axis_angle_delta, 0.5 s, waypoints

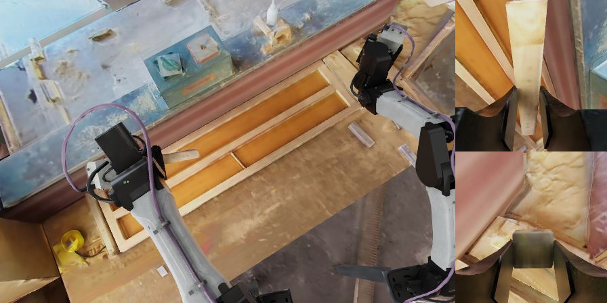R 656 -302 93, 74 -64 -18, -65 -76 2, 44. L 393 393 217, 44 28 -85, 89 -2 45, 26. Camera 135 205 899, 34 1 -94, -18 -98 -8

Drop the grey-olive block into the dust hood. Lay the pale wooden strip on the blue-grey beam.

right position: 2.1 -2.4 -1.5; rotation: -0.45 -0.52 -0.72 4.3; gripper: 0.0
left position: 3.7 7.9 1.1; rotation: -0.08 -0.74 0.67 9.5; gripper: 0.0
